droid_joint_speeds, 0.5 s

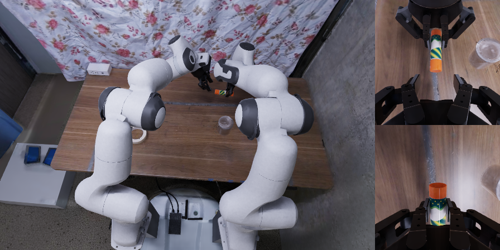R joints -2 27 6 -103 5 131 51, 653 -197 142, 1 10 -99, -100 10 0, 25. L joints -13 36 -8 -87 -36 125 52, 660 -92 190, -6 -56 -82, -100 9 1, 54. Camera -147 -16 1124, 50 3 -86, 6 -100 1

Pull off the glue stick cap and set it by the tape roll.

[0.00, 0.00, 0.00, 0.00, 0.00, 0.00, 0.00, 1.00, 0.01, 0.02, -0.03, -0.01, -0.03, 0.03, 0.03, 0.36]
